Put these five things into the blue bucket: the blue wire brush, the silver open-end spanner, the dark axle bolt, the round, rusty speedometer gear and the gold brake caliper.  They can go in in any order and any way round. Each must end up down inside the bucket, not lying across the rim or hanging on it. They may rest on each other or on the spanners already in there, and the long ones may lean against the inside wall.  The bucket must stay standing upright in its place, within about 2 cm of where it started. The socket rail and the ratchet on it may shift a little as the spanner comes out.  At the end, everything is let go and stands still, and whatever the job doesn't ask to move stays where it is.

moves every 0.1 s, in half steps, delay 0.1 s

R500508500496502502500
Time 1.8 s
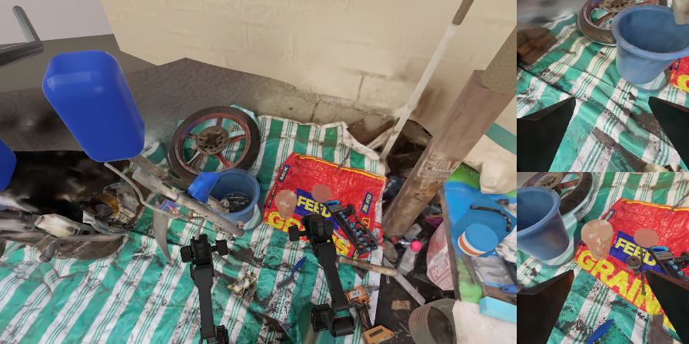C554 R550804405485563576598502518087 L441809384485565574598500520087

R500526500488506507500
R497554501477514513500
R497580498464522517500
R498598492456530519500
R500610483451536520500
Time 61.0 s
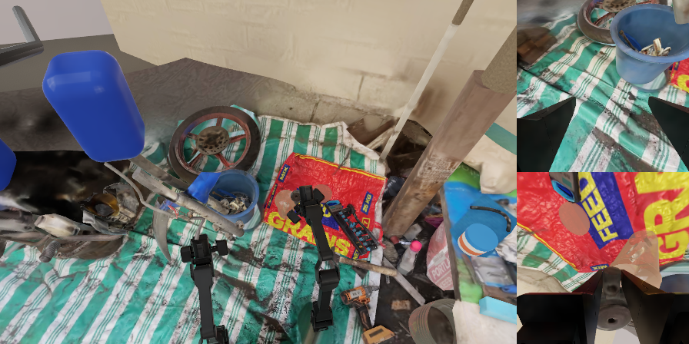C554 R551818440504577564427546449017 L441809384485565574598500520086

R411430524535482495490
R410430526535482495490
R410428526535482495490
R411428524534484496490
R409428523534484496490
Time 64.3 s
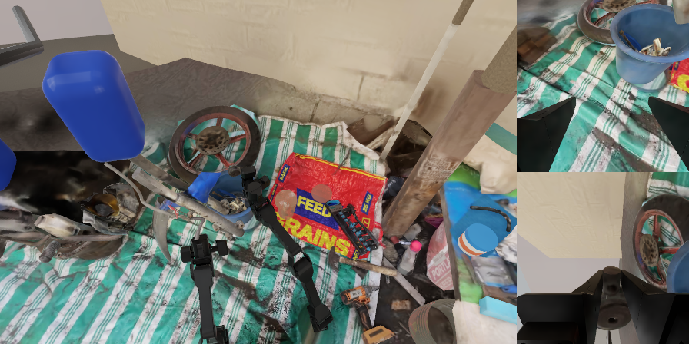C554 R483772458474501597501600500017 L441809384485565574598500520086

R486520507502496482490
R478534512503492471490
R469546513504490462490
R466550515506488456490
R463558516508484452490
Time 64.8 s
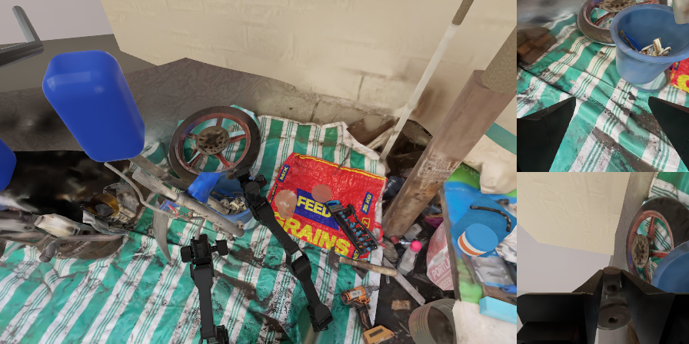C554 R478779460468504595523597503017 L441809384485565574598500520086

R458566515510482449490
R458570513513482446490
R458572513514480444490
R459572511515478445490
R461570508516478448490
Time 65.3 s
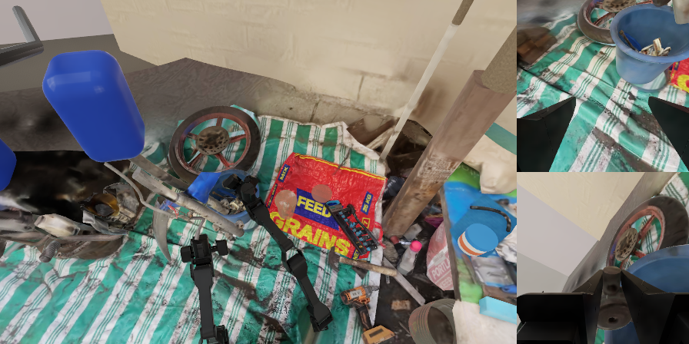C554 R468796463455513589561577520017 L441809384485565574598500520086

R462572506516478451490
R468568505517478454490
R472560503515480460490
R477552502514482466490
R478540500512484475490
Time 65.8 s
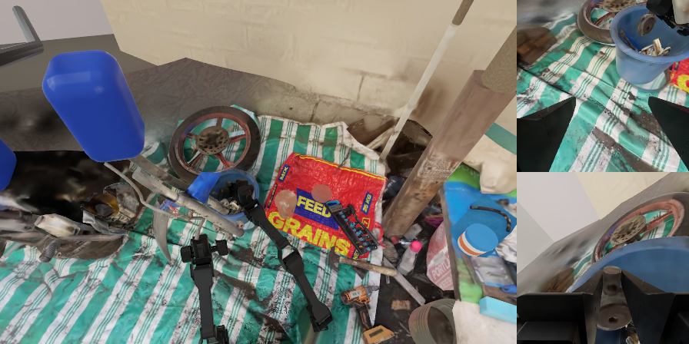C554 R461812463445520581578548541017 L441809384485565574598500520086

R484530499511488481490
R491520499506494487490
R496508499502498494490
hold
hold
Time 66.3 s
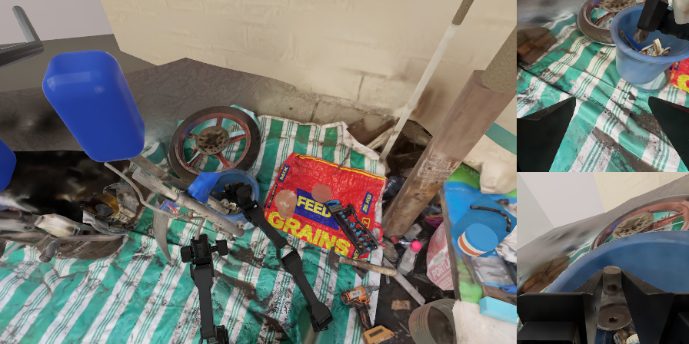C554 R458818463441523577580533551017 L441809384485565574598500520086

hold
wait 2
R502500501500500500522
R500500500500498500522
R500500500500498500520
R500504500
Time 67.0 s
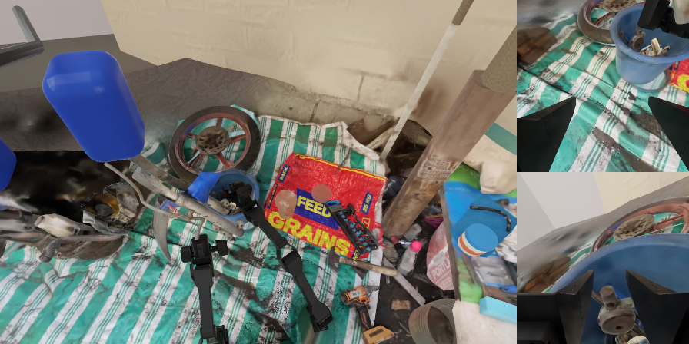C554 R458817463441522577579533551038 L441809384485565574598500520086

R500508500
R500506500
R502500497503502492500
R506488492507502486500
R521478495510502478500
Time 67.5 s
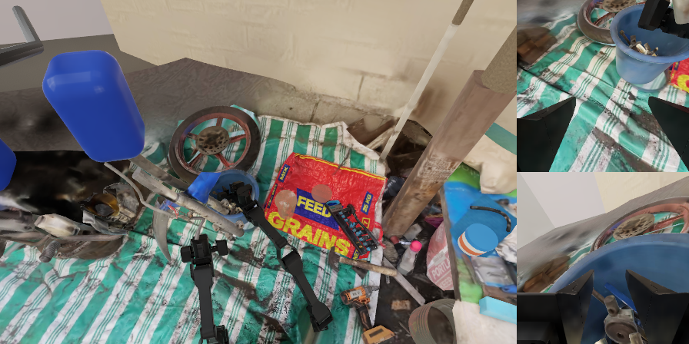C554 R458817463442523578580530551038 L441809384485565574598500520086

R533468498511502476500
R560456507509502480500
R580446510507502483500
R592440497500502486500
R594436479495500487500
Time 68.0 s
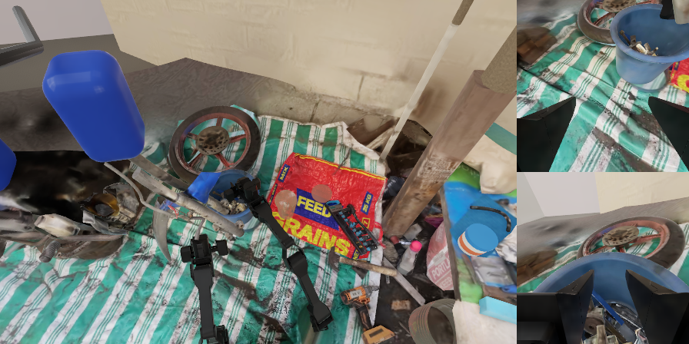C554 R471807464447527580585513552038 L441809384485565574598500520086

R583436455491498489500
R578434442490498491500
R572440436490498491500
R570442436490498491500
R552454451493500493500
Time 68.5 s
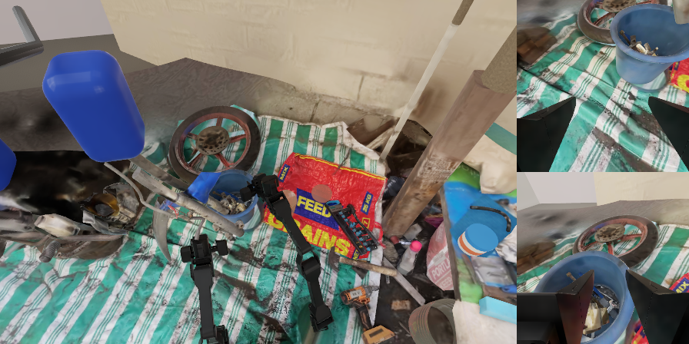C554 R491790452449538577585509552038 L441809384485565574598500520086

R539464464496500495500
R515484481
R504494493
hold
hold
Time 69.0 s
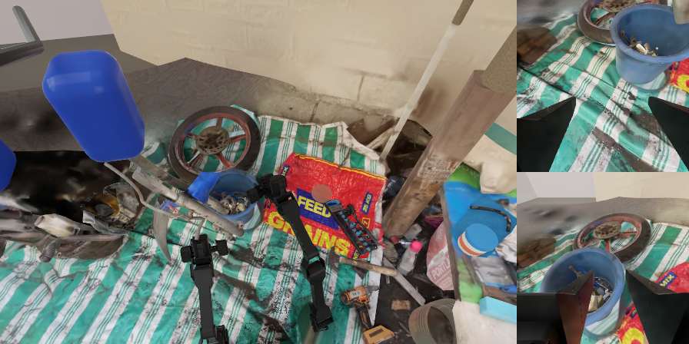C554 R498783446450542576585508552038 L441809384485565574598500520086

hold
hold
hold
hold
hold
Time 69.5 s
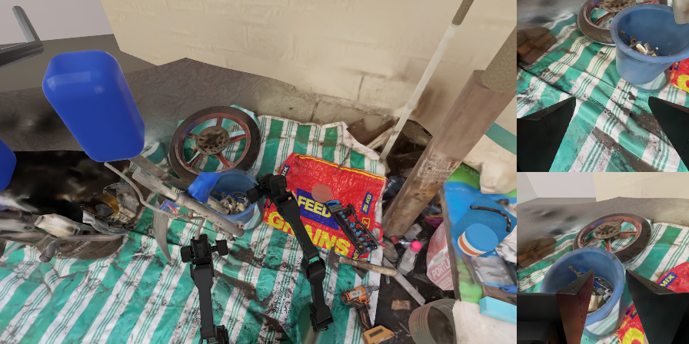C554 R498783446450542576585508552038 L441809384485565574598500520086

hold
hold
hold
hold
hold
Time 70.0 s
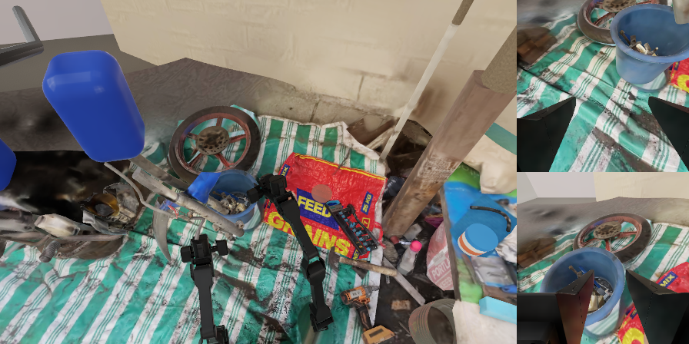C554 R498783446450542576585508552038 L441809384485565574598500520086

done
